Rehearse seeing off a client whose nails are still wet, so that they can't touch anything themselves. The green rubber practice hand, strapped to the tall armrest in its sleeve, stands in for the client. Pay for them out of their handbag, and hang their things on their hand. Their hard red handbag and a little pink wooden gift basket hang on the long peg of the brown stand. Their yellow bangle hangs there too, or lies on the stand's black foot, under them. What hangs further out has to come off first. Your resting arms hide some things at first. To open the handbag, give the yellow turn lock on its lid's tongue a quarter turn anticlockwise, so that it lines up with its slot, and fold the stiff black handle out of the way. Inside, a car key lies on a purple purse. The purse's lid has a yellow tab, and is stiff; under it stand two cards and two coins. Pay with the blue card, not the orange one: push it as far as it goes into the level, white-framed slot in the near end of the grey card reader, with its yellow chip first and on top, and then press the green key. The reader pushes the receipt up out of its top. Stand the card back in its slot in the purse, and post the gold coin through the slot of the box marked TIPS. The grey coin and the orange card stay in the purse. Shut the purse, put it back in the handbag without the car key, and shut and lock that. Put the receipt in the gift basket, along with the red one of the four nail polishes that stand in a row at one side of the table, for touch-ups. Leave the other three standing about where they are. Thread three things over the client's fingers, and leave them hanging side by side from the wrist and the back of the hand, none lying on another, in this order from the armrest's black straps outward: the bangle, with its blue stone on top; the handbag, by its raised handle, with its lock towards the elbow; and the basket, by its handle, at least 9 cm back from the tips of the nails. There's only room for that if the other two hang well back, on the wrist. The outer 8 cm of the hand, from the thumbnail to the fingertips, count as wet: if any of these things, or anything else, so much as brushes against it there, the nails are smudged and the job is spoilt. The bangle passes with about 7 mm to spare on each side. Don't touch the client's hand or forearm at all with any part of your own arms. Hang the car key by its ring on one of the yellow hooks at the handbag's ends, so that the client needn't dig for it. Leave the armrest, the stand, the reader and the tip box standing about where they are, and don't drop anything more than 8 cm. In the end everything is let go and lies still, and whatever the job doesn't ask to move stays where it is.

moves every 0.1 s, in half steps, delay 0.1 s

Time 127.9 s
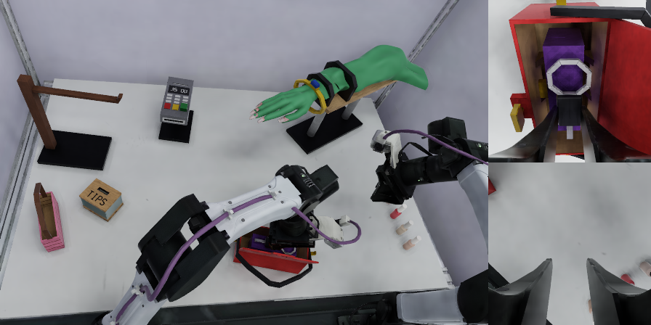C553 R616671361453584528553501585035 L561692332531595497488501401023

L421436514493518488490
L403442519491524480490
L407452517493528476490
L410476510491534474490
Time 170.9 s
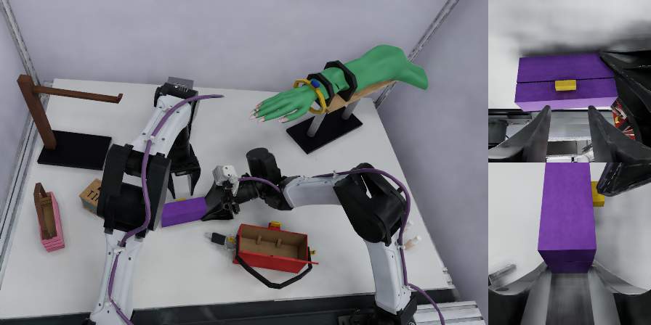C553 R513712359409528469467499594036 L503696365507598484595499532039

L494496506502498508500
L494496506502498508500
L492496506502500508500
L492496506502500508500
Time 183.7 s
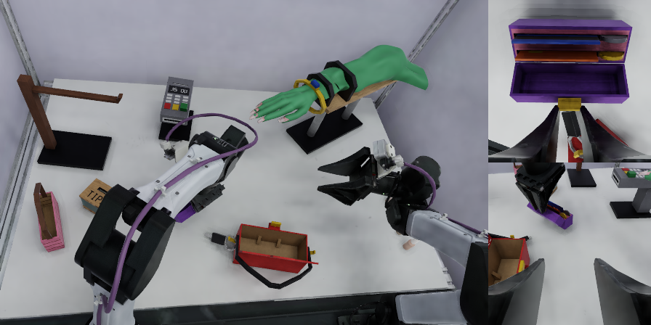C553 R578662362401499512512491599050 L512694358476594525570499571021

R511526513484512503500 L508504500496466504490
R511528515486514501500 L506506498494468504490
R511528517486514501500 L502504492494468504490
R511530519486516501500 L502504496494466504490
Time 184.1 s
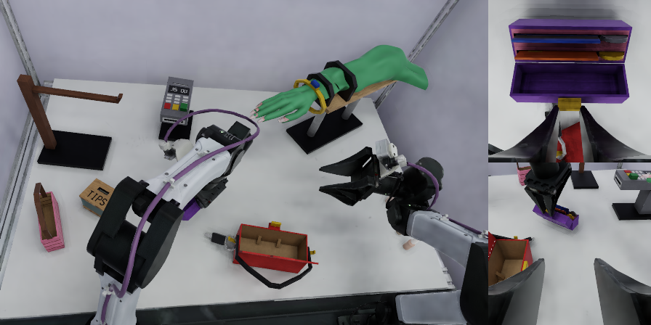C553 R579662361401498511511492599050 L514694362473594521557498582021

R509528520486514501500 L500506492494474504490
R507522518488512501500 L497510488492478506490
R503516514492508500500 L497516486492480506490
R502512510494506500500 L497516486492482506490
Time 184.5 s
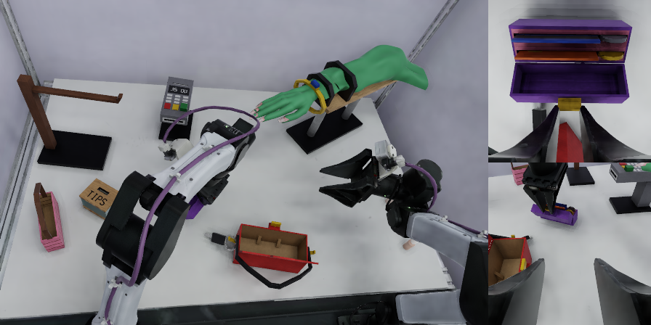C553 R580664363401499516516497599050 L515694363471594518548498588021

R500506504 L495514484494488506490
L495510482494492506490
L495504482494496504490
L495504482494496506490
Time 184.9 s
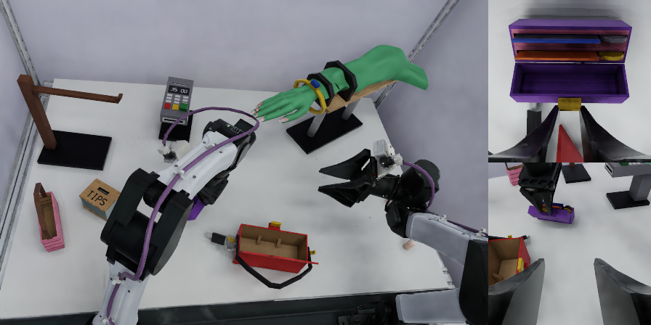C553 R580665364402499519519500598050 L515695364470594516544499590021

L493504482494498506490
L495504484494498504490
L497504488
L498504492
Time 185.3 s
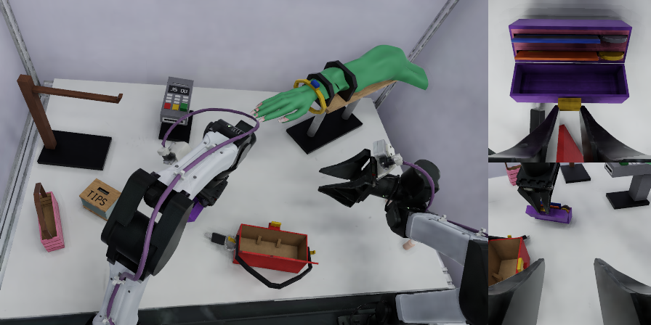C553 R580665364402499519519499598050 L515695362468594514543501590021

L498504496
L498504498
hold
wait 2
L500502498500500500514
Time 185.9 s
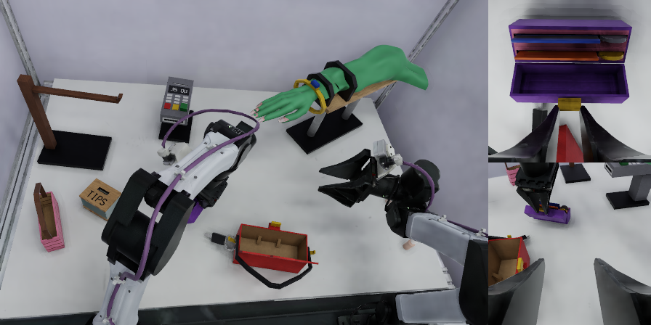C553 R580665364402499519519499598050 L515695362468594513543502590021

L500502498500502502513
L500502498500500500511
hold
L502502498
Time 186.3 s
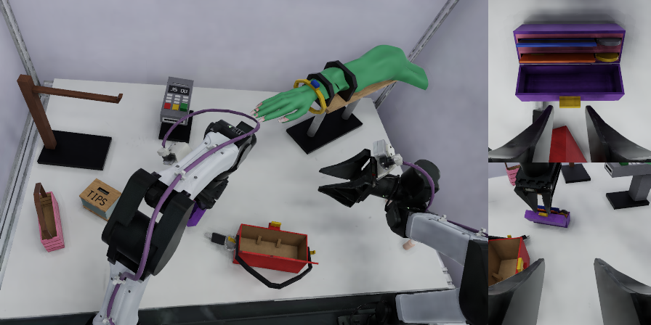C553 R580665364402499519519499598050 L514695362467593514543502590034

L502502498
L506484494500504500500
L511464489502506500500
L507454486508518502500
L501444486516528503500
